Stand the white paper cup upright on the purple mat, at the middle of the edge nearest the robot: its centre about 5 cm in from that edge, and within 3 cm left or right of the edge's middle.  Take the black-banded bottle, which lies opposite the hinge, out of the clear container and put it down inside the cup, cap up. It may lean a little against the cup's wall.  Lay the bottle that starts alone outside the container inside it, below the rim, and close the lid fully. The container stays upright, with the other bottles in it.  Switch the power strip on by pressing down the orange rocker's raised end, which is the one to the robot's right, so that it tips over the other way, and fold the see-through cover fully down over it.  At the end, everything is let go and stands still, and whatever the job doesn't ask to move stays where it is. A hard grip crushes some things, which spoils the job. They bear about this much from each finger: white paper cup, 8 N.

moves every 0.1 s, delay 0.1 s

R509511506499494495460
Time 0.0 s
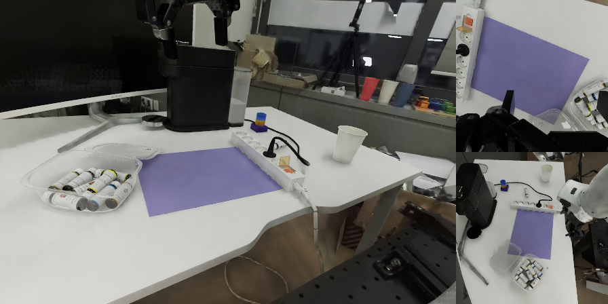C526 R493509348514597521432525430089e566401260

R518521512497488490460
R519521513497488490460
R523526518497486488460
R526528522497484487460
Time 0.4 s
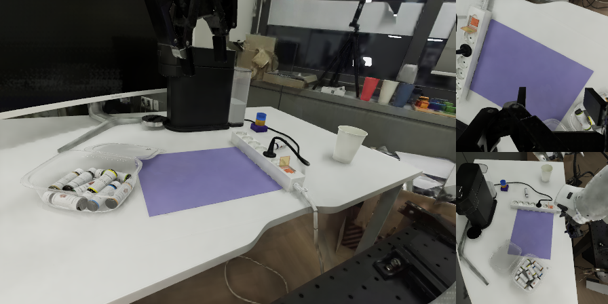C526 R497515350520596520442528423056e564401264

R521523519498486489460
R523526521497485489460
R524528522497483487464
R520522520498486490474
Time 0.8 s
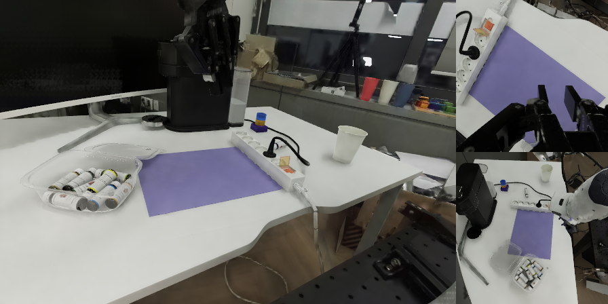C526 R504522354530593520458532415016e560400270

R521526521497485489484
R523529522496483488494
R519523520497486490500
R521526521497485490500
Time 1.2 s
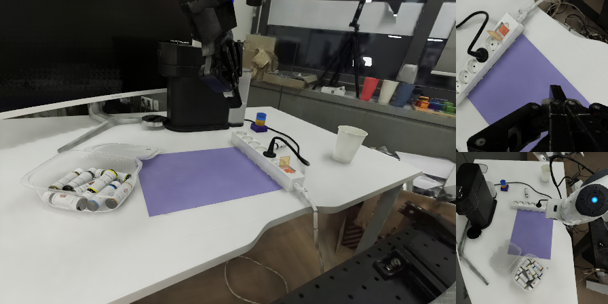C526 R511530359538590522475533409000e556400277

R522528523497483488500
R518522520497485491500
R519526521496485490500
R522528523496483488500
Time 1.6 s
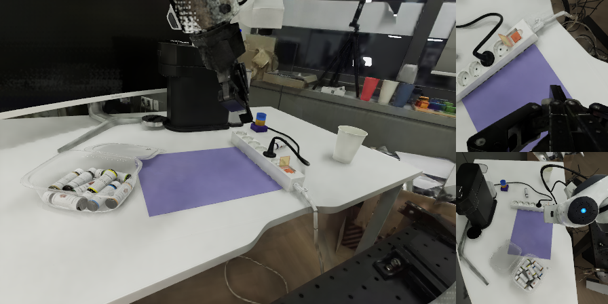C526 R517537363545586525492532406000e552401285

R517522521497486491500
R518526522496485490500
R520528524496483488500
R515523522497486491500
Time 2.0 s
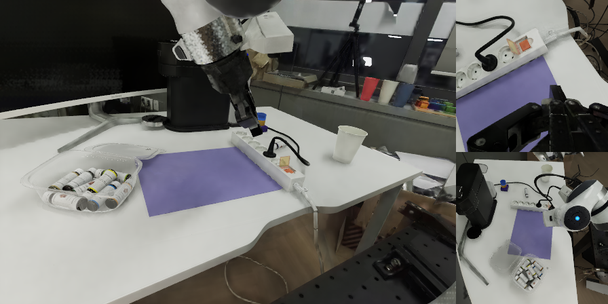C526 R524544367551581530511529405000e549403293

R518527522496485490500
R520529524496484488500
R516523522496487490500
R517525521496487490500
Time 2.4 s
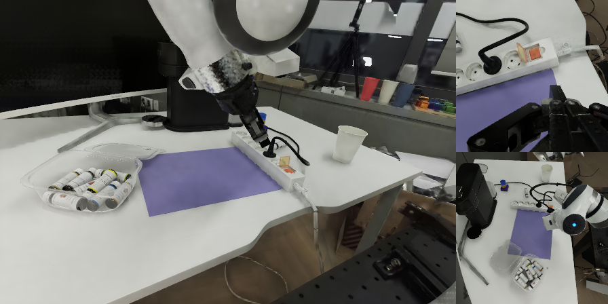C526 R530552371555576535528523407000e546406302

R517523522496487490500
R518521522497487489500
R514515518498491492500
R511513517498492493500
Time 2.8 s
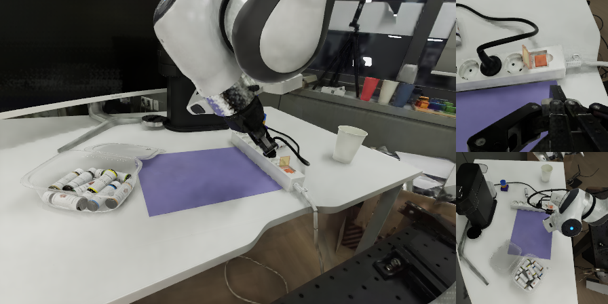C526 R534558375557572539541517410000e544409309

R509511516499492494500
R510509516499492494500
R510509514499493494500
R509507513499494495500
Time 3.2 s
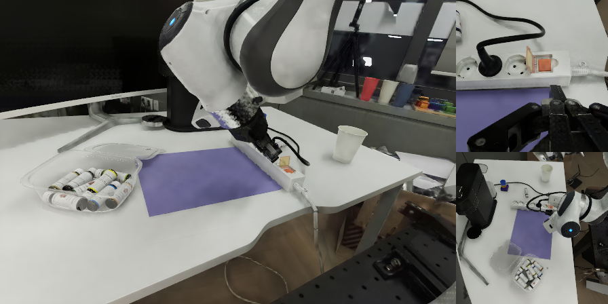C526 R537562377558569542548513413000e542412314

R507506512500495495500
R507506512500495496500
R507506512500495496500
R506505511500496497500
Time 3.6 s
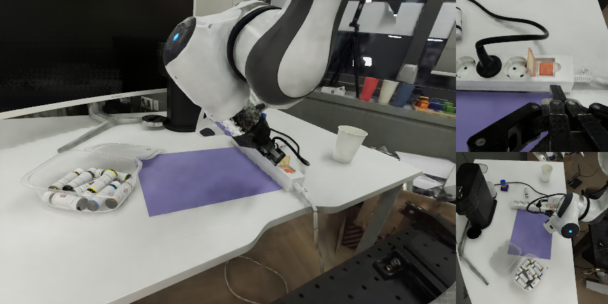C526 R539564379559568544552510415000e542413316

R504502510500497497500
R502500509
R501499509
R501498508
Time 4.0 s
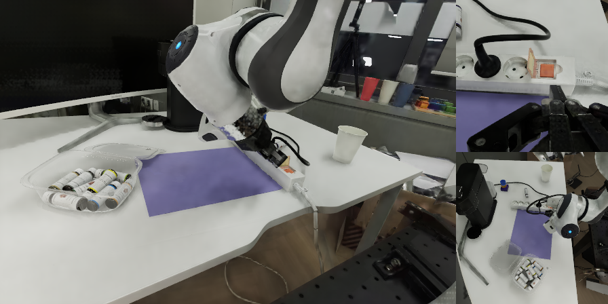C526 R540565379559567545553509416000e541414317

R501498508
R501499506
R501500504
R501500502
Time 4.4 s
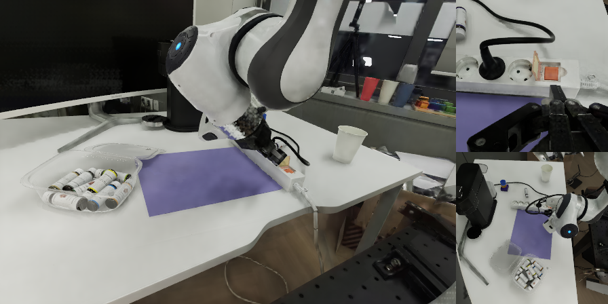C526 R540564381560566546554509417000e541415318

hold
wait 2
R511502506
R522505511
R530508515
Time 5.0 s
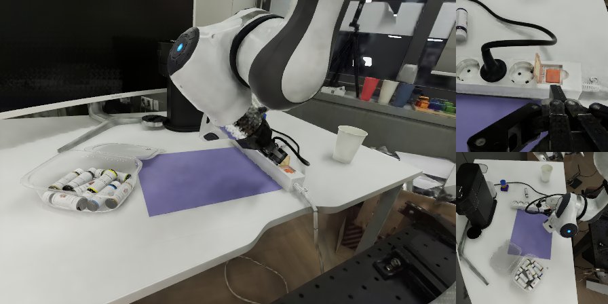C526 R542564383560565547555509417000e542415319

R532511516
R525513513499501503500
R518513510499501503500
R509514505500501504500
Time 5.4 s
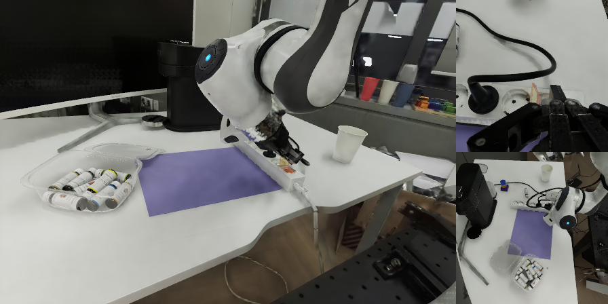C526 R552566388561564546555507417000e544416322

R502515502500501504500
R497515500501501504500
R496515499501501503500
R495515499501501503500
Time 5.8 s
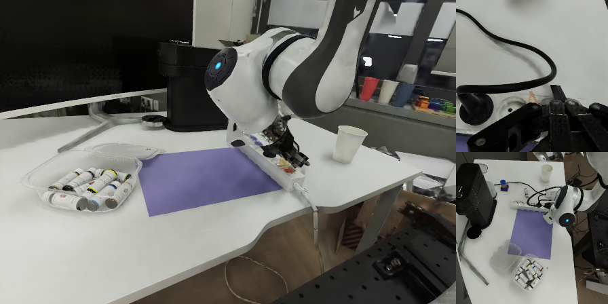C526 R554570389561565546555507417000e545418324

R495514499501501503500
R496511499501501503500
R496507499501501503500
R496507498500501503500
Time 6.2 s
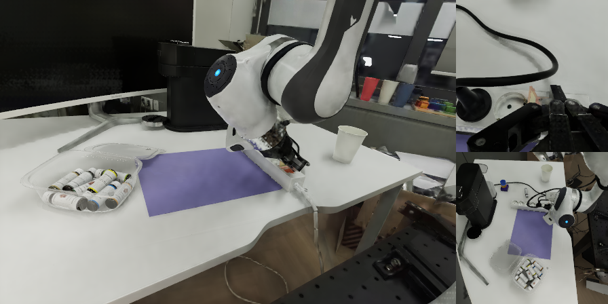C526 R554571389561565546555508417000e544419326

R496507498500501503500
R496507498500501503500
R496507498500501503500
R496500498
R495493498
R488488494
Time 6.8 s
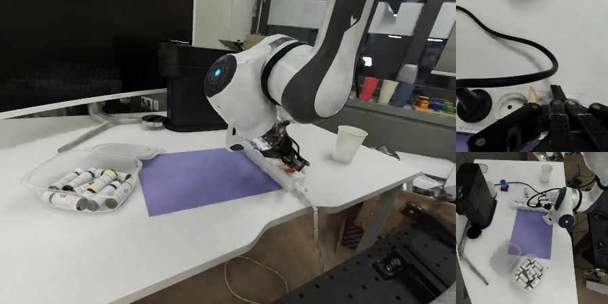C526 R554571389560565546554508417000e544419326

R481483491
R472481488
R467480487
R469480487
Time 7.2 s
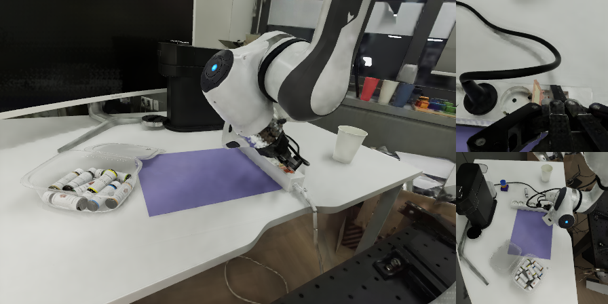C526 R548571388558567546554510417000e543419325

R480481490
R487481494
R491481496500501497500
R492481497500501496500
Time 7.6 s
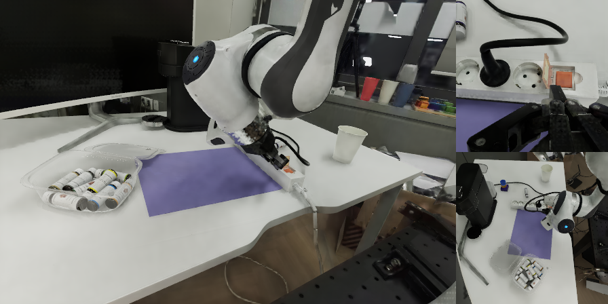C526 R542570387557568546555511417000e541418323

R491481497500501496500
R491482496500501496500
R491483496500501496500
R492483496500501496500
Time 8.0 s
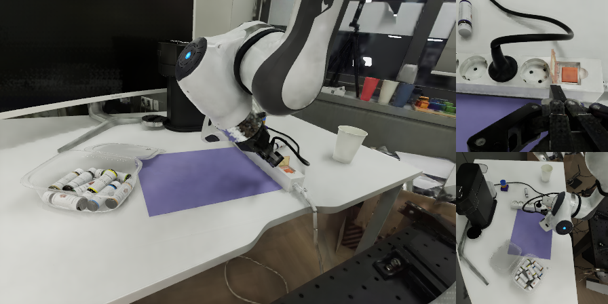C526 R539569387557568546555511417000e541418323

R494484496500501496500
R497485495500501497500
R500486495500501497500
R501486494500501497500
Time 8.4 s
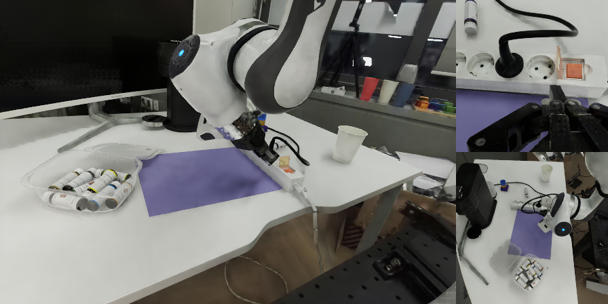C526 R537568388557568547555511417000e540418322

R501487494499501497500
R501487494499501497500
R501487495500501497500
R501488496
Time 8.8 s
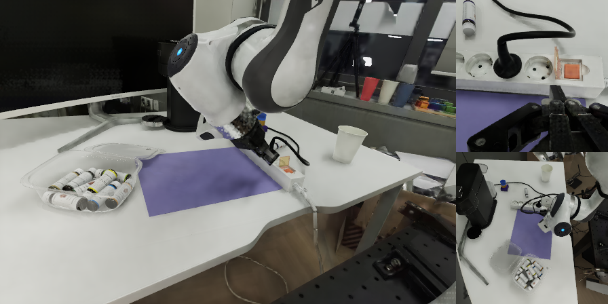C526 R537567387558567546554510416000e540418322

R501492497
R502496496
R503499497
R503501498
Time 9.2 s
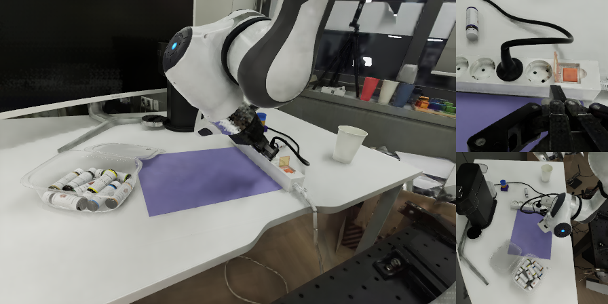C526 R537565386559566546554509417000e540416320

R502501499
hold
hold
hold
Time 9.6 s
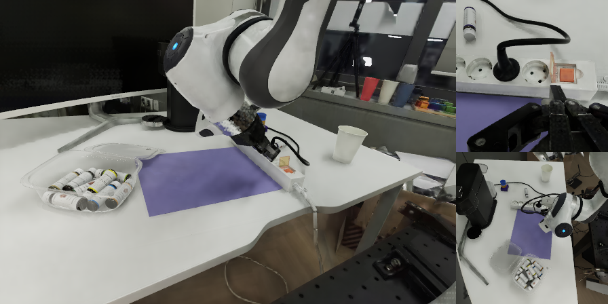C526 R537565386560566546554509417000e540416320

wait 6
R506502500
R510502498
R513503497
R510503497
R509502498
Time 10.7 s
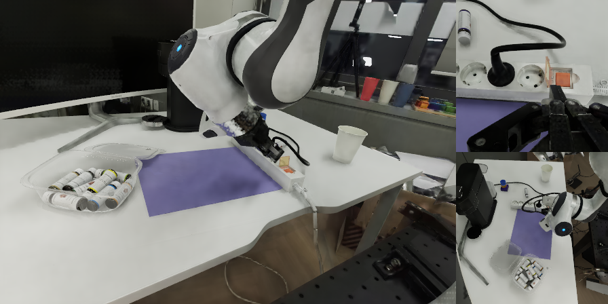C526 R541565385561566544553508416000e541416320

R507502499
R508502498
R508502498
R508503498501498502500
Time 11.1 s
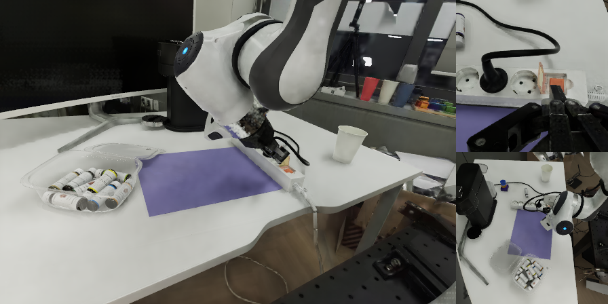C526 R543565385562565544553508415000e541416320

R505503498501498502500
R502502499501498503500
R499502500500498503500
R498502501500498503500
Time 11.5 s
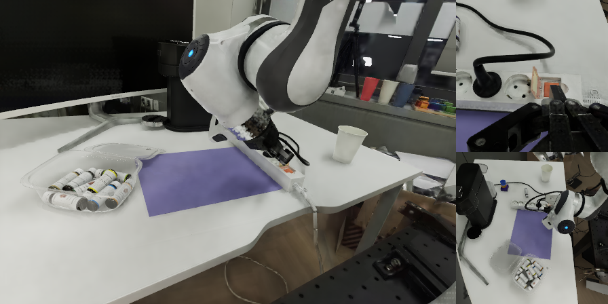C526 R545565384562565544553508415000e542416320

R499501501500498502500
R499502500500498502500
hold
hold
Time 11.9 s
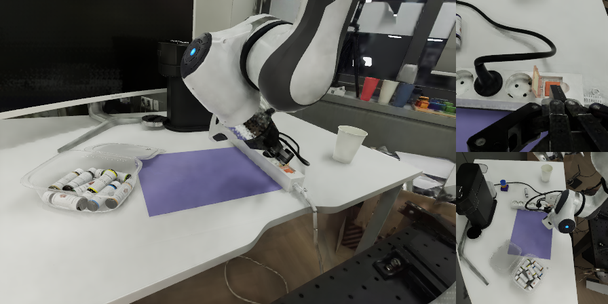C526 R545566384560566545554508416000e542416320

hold
R510502506
R520505511
R525508513
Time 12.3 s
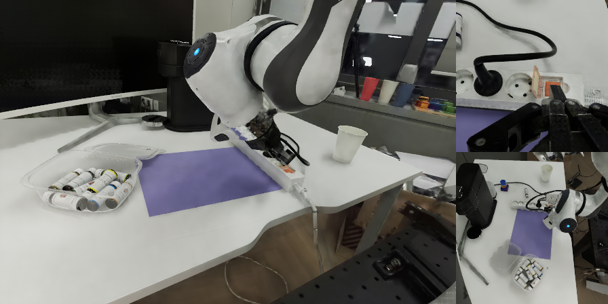C526 R546566385559566546554509417000e543415320

R524511511
R515514507
R506517504
R500519502
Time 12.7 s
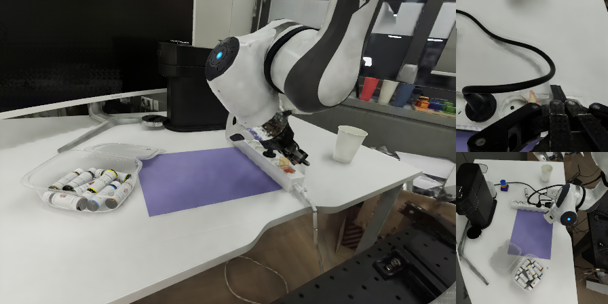C526 R553567388559566546554510416000e545416322

R498521502
R497521503
R496521505
R496518506
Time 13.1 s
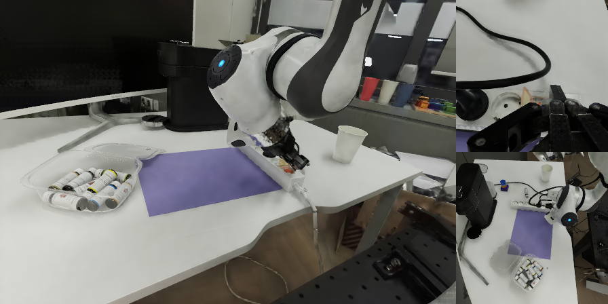C526 R554570387559567545554509416000e545417323

R496515507
R496512507
R496510507
R496510507
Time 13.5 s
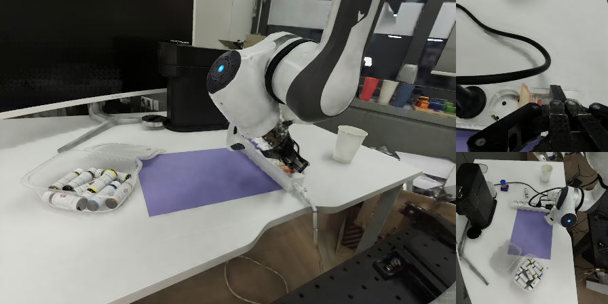C526 R553571387559567545554509416000e544418325

R497509506
R498507504
R498508501
R498508500
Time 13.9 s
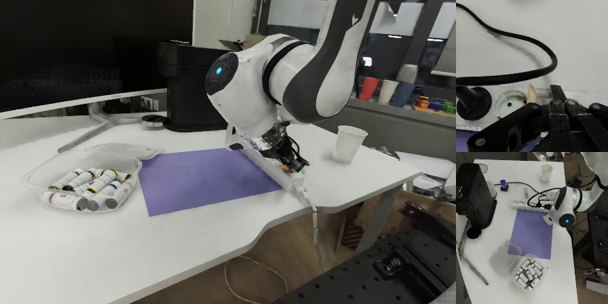C526 R553572389559566546554510416000e544419326

R499508499
R498500498
R498493498
R492487495
R485481492
R476479489
R472478488
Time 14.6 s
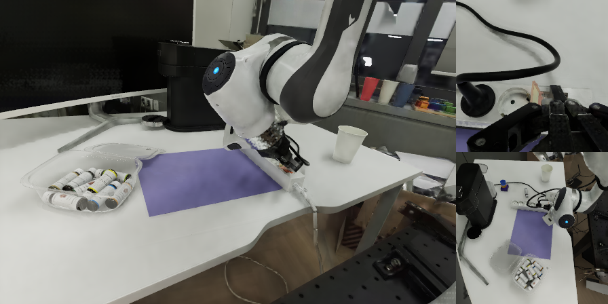C526 R550571388559567546554510416000e543419325

R474478488
R483480490
R488482493
R492482496
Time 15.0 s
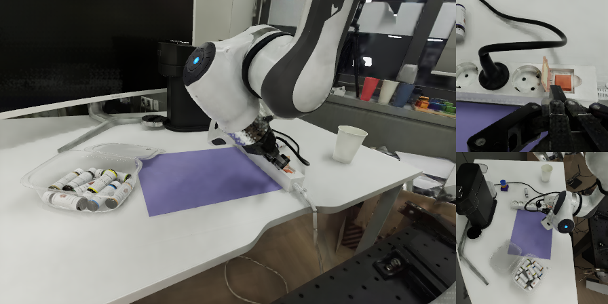C526 R542570386557568546555511417000e541418323

R492483497
R492483497
R492483497500501497500
R492484496500501497500
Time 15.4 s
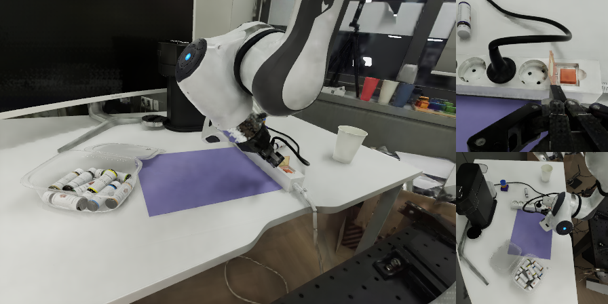C526 R539569387557567546554511417000e540418323

R492485496499501497500
R494485496499501497500
R498486496499501497500
R501487495499501497500
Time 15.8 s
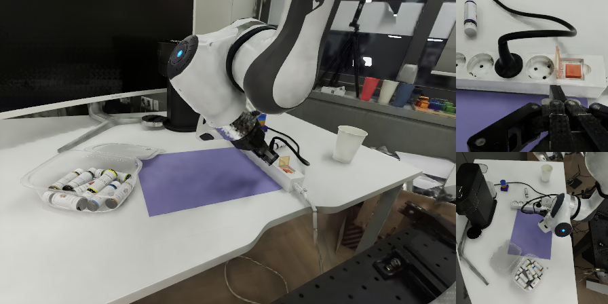C526 R536568387557567547555512417000e540418322

R502488494499501497500
R502488494499501497500
R502488494499501497500
R502488495
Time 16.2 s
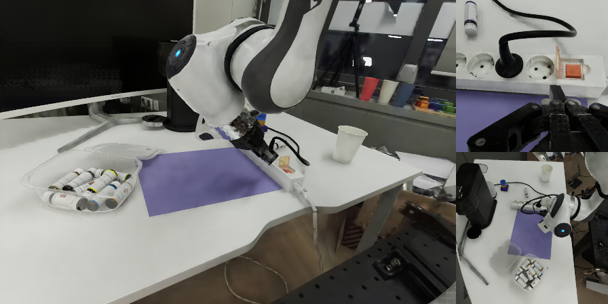C526 R537567387558567546554510417000e540418322

R501490497
R502492497
R503496496
R503499496
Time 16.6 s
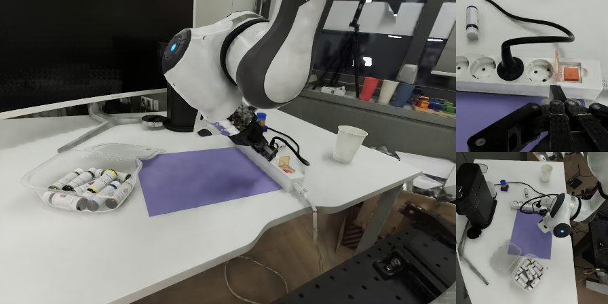C526 R537565387559566546554510416000e540417320

R502500497
hold
hold
hold
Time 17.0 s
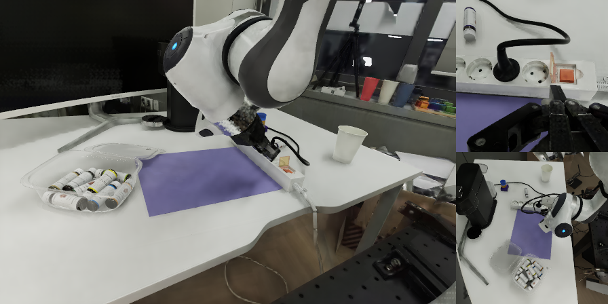C526 R537565386560566546554509416000e540416320

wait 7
R498503510
R497506520
R500508526
R505511529
R513514525
R517516522
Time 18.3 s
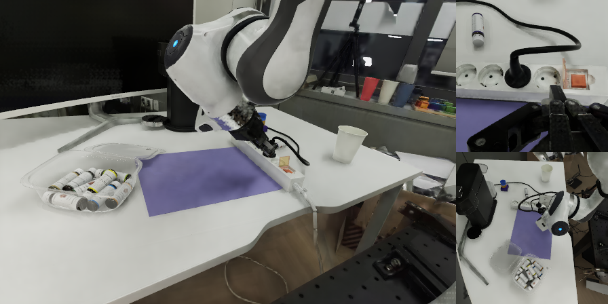C526 R538564391560565546553511416000e540417321

R520516519
R521516517498498500500
R518514509498497501500
R516512502498497501500
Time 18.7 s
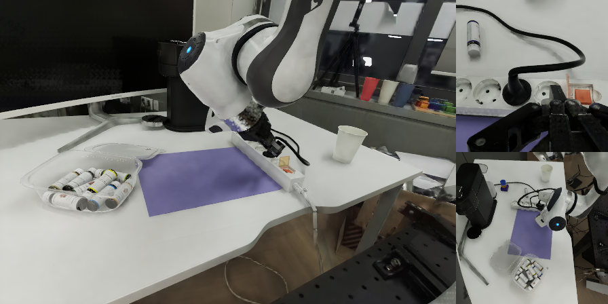C526 R543565395561565545552510415000e541418323

R513511494498497501500
R513509487
R513508484
R513506483
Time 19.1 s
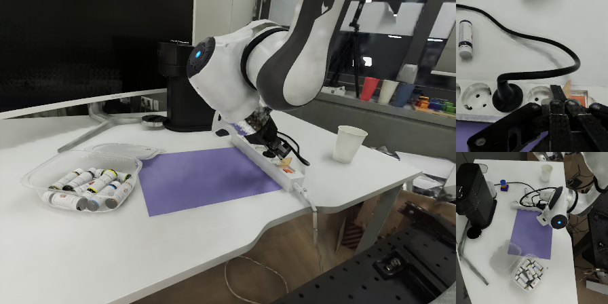C526 R546567392561566545553508416000e542418324

R513504484
R513503485
R511506490
R509508494
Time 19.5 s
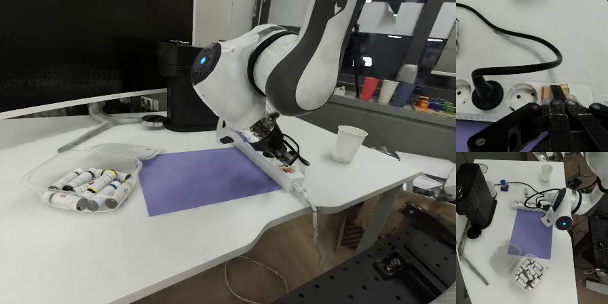C526 R549568387561566544553508416000e542418323

R506511497
R504514499
R503513501
R503513501
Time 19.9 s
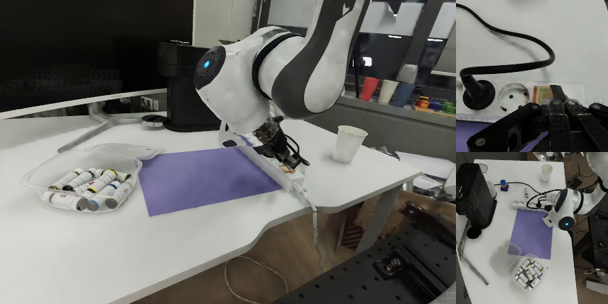C526 R550569386561565545553508416000e542418323

R503512502
R503511502
R502510503
R502510503
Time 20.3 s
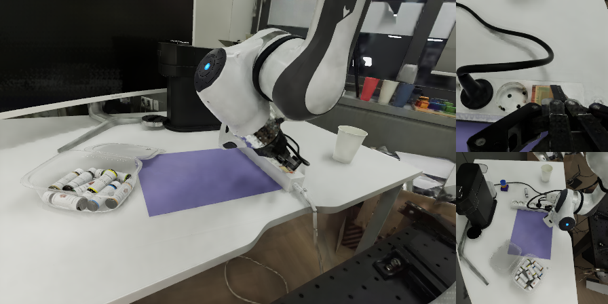C526 R550570386560566545554509416000e542418324

R501502501
R500493500
R489487494
R478480489
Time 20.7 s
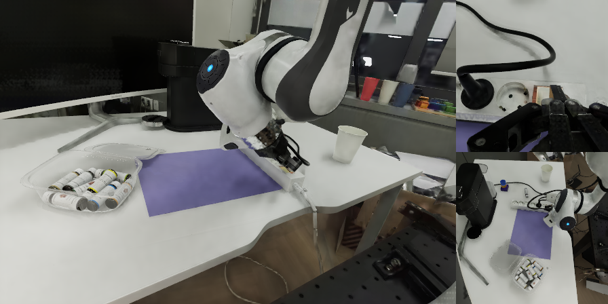C526 R550570386559566546554509417000e542418323

R475477487
R476477486
R483478487
R489480487
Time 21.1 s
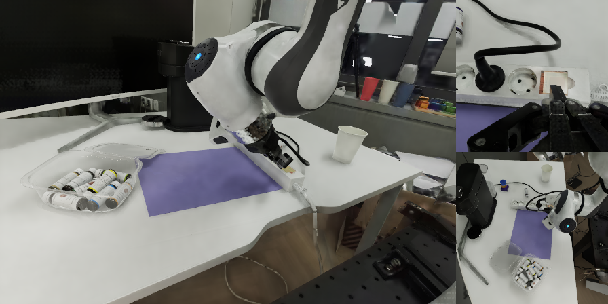C526 R542568385557568546554511417000e542416321

R493482488500501497500
R494483489500501496500
R494483489500500496500
R493483489499500496500
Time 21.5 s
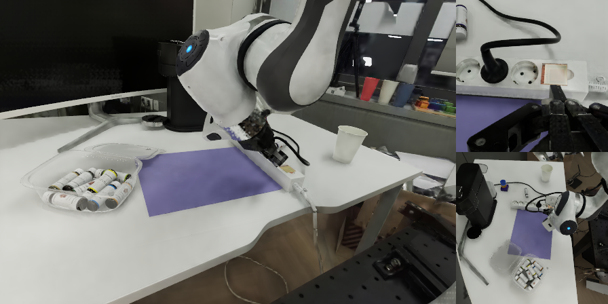C526 R540566383557568546554511417000e541415319

R495484491499500496500
R498485492500501497500
R500486493500501497500
R501487493500501497500
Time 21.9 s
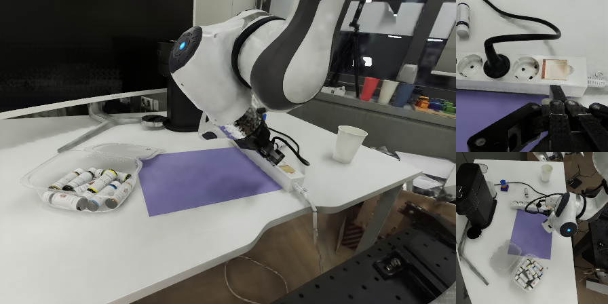C526 R538566382557568546554511417000e541415318

R501487493500501497500
R501487493500501497500
R501488494500500497500
R500491496
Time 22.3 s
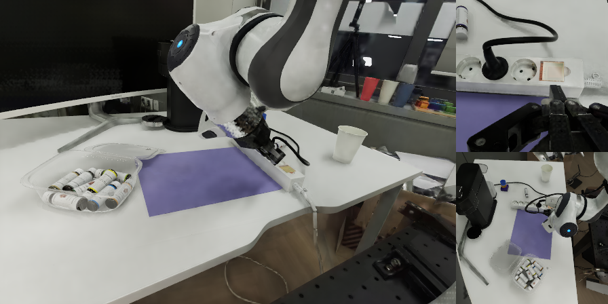C526 R539564381559567546554510416000e541414317

R501495498
hold
hold
R500502501
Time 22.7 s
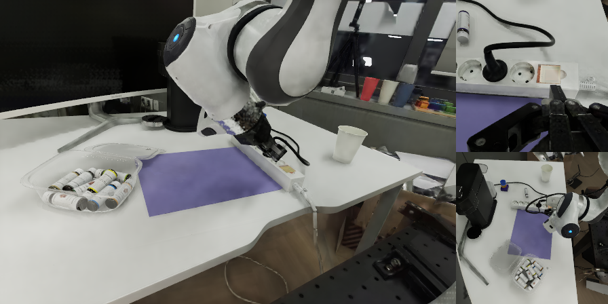C526 R539562380559566546554510417000e541413315

R500502501
R500502501
R500502501
R500502501
R500502501
R500502501
R500502501
R508480507499500500540
R515457513499501499540
R530444525500501498540
